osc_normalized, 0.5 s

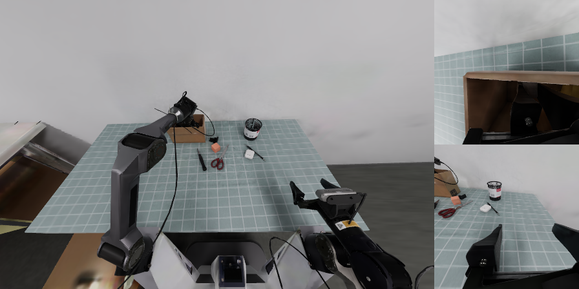R 175 -287 125, 93 1 -37, 5 -100 8, 100. L 529 225 63, 33 33 -89, 0 -94 -35, 26. Camera 19 30 564, 61 1 -79, 0 -100 -2

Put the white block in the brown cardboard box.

[0.000, 0.000, 0.000, 0.000, 0.000, 0.000, -1.00, 0.000, 0.003, -0.005, 0.009, -0.008, -0.001, 0.26]
